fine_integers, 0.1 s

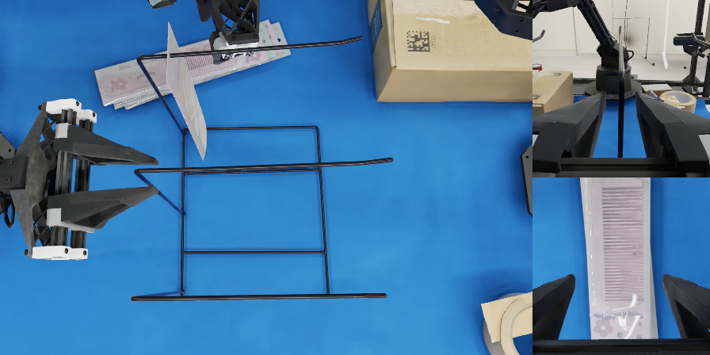R 209 84 72, -10 31 -95, 95 31 0, 67. L -49 122 261, 4 -98 18, -100 -4 0, 21. Camera -150 5 680, 23 0 -97, 1 -100 0
20857,8351,7163,-16856,-23160,-2852,6681,-4890,12197,26120,11002,-10658,13191,2141

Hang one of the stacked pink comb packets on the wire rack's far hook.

20339,9994,4060,-16992,-23206,-2651,6681,-4889,12198,26123,11023,-10684,13187,2058
